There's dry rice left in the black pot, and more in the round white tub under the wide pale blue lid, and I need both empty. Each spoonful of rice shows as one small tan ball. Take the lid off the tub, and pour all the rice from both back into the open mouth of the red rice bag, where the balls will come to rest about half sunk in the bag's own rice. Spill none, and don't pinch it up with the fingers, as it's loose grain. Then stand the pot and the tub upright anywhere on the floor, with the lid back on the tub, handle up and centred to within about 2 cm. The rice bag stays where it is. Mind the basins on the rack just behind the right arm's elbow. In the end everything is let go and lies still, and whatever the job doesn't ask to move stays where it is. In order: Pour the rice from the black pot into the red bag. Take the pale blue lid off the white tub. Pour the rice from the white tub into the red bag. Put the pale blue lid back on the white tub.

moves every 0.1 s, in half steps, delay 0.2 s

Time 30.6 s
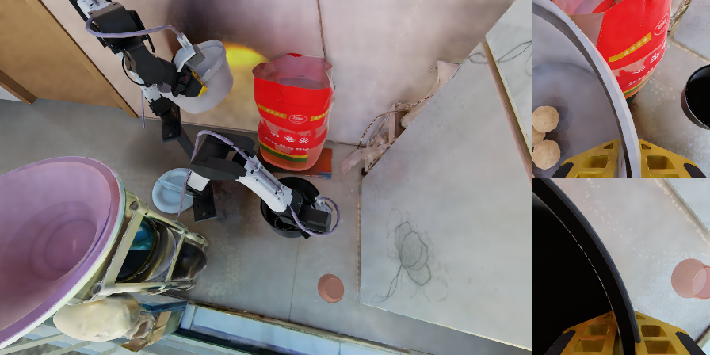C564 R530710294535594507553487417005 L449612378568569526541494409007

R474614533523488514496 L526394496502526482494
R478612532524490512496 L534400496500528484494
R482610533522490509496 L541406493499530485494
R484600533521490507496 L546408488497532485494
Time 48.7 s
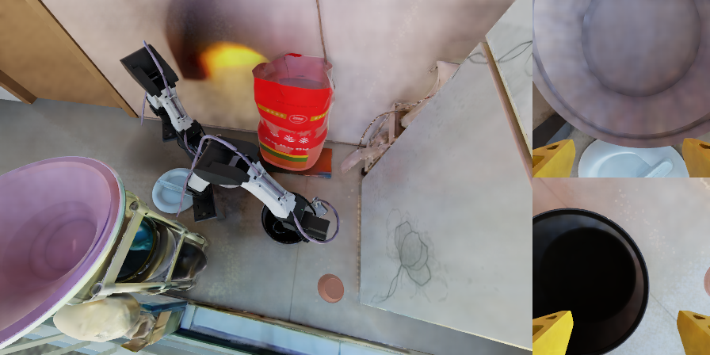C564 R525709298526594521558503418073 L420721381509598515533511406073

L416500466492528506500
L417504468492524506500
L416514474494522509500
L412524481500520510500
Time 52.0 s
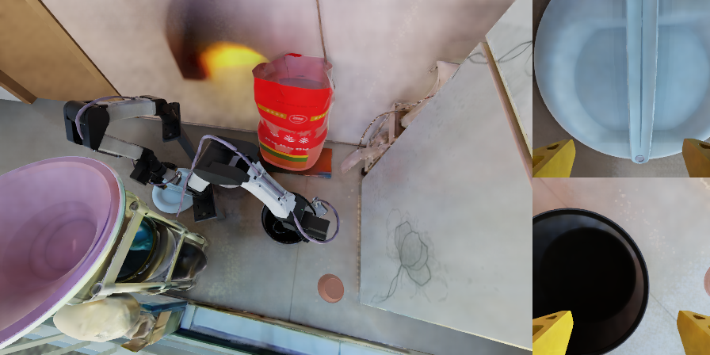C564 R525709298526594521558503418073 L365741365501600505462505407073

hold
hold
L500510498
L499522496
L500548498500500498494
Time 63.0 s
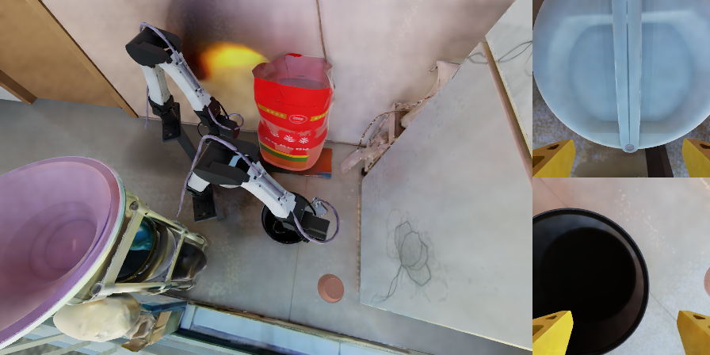C564 R525709298526594521558503418073 L443707387494600502591506458073

L503484497
L503486497
L503486495
L503486497
L503488497
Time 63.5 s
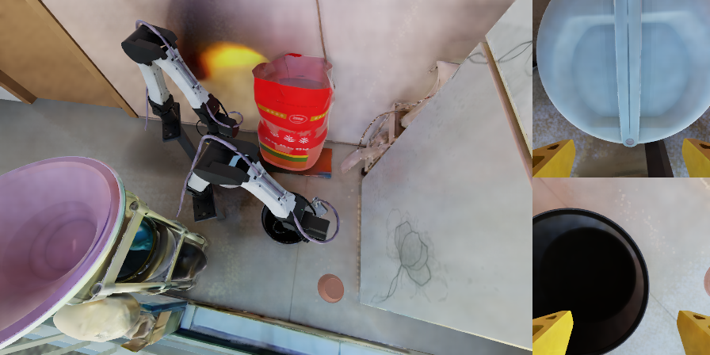C564 R525709298526594521558503418073 L442706387494600502591506458073

L503492497
hold
hold
hold
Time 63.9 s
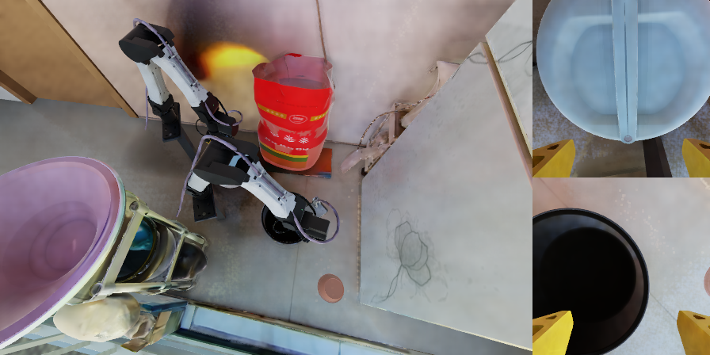C564 R525709298526594521558503418073 L443704387496600501591504458073

hold
hold
hold
hold
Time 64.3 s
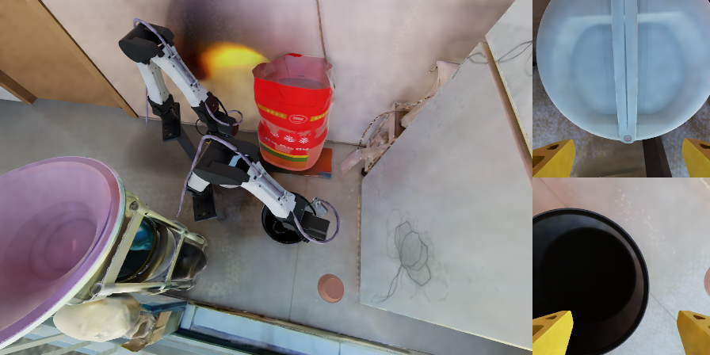C564 R525709298526594521558503418073 L443704387496600501591504458073

hold
hold
hold
hold
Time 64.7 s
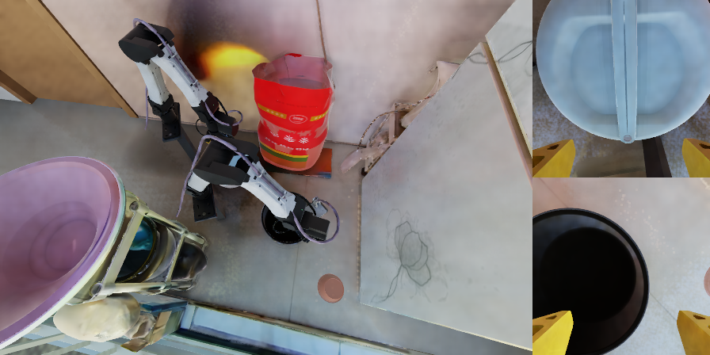C564 R525709298526594521558503418073 L443704387496600501591504458073

hold
hold
hold
hold
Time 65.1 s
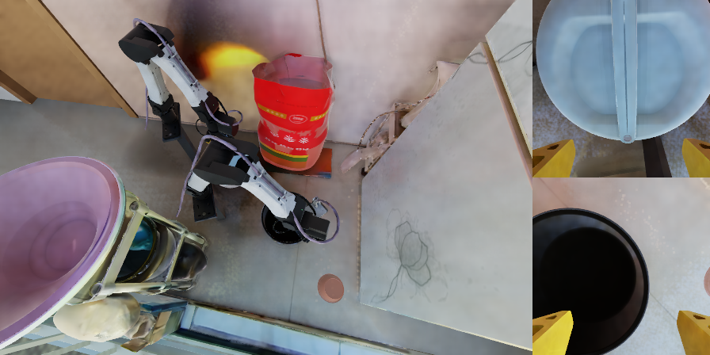C564 R525709298526594521558503418073 L443704387496600501591504458073

done
